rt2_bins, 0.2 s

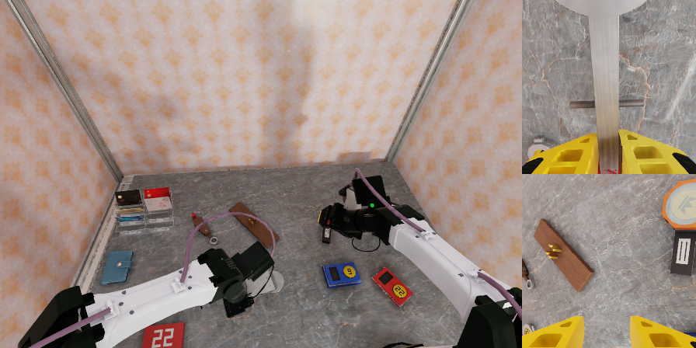R 357 -203 166, 50 38 -77, -16 -84 -52, 29. L 197 58 92, 20 -5 -98, -94 -28 -18, 12. Camera -49 8 800, 69 -3 -72, -6 -100 -1

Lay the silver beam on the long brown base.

0 125 146 139 149 147 139 175 129 136 138 114 106 121 237
